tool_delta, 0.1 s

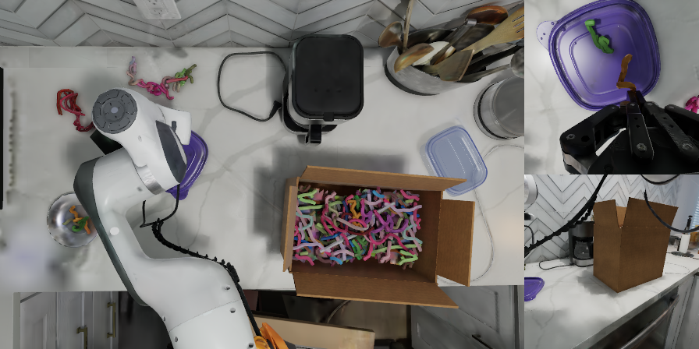R -207 891 122, 1 100 2, -64 -1 77, 4. Camera 967, 3 100 3, 100 -3 0

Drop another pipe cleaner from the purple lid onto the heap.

R505498458501501499496
